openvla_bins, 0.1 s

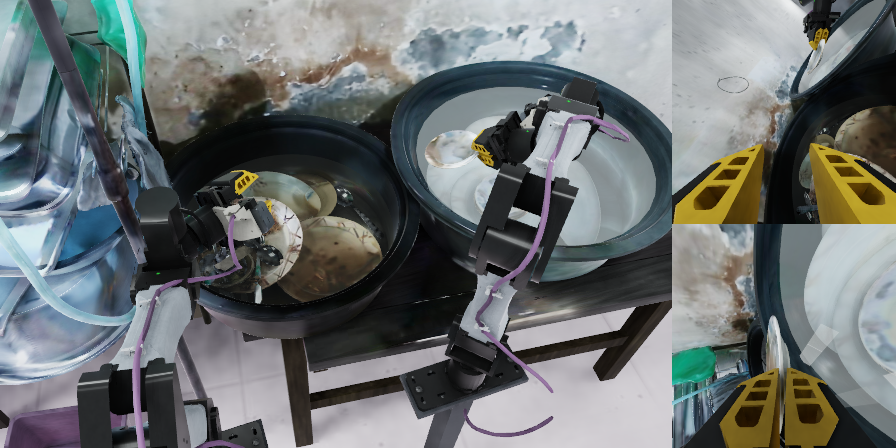R 261 -139 1050, -57 -7 82, 52 75 42, 3. L -124 -50 916, 68 -53 50, 40 85 35, 39. Camera 945, 0 -65 -76

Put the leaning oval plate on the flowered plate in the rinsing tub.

138 130 129 124 134 131 0 117 132 118 120 125 107 110
